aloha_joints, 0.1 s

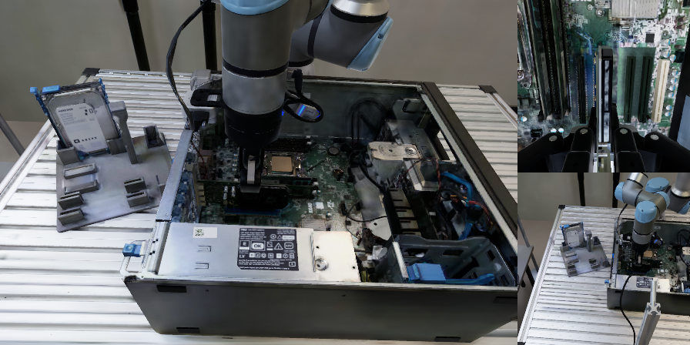R joints 59 -88 128 -133 -89 -120, 433 -102 92, 4 0 -100, 100 -3 4, 13. Camera 763 -112 477, -69 5 -72, 2 100 5
[1.024, -1.537, 2.239, -2.314, -1.552, -2.086, 0.15]

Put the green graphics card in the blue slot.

[1.024, -1.529, 2.247, -2.326, -1.554, -2.085, 0.00]
